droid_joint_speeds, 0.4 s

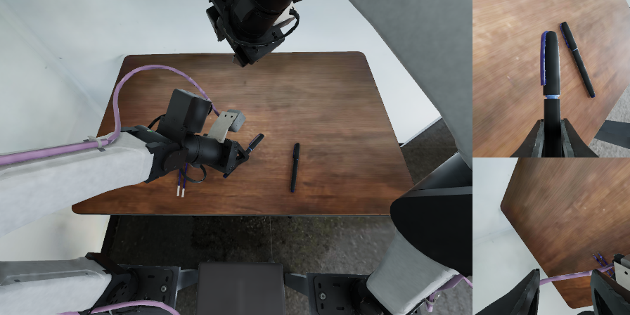R joints 34 113 130 -72 -3 81, 390 29 306, 43 36 -83, -58 -59 -56, 39. L joints -28 89 43 -6 29 -12, 283 8 95, 24 -68 -69, -51 -70 51, 12. Camera 53 1 555, 44 4 -90, 4 -100 -3

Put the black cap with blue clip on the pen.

[-0.02, 0.04, 0.09, -0.05, 0.01, 0.00, 0.55, -0.58, 0.29, 0.27, -0.03, -0.88, -0.38, 1.00]
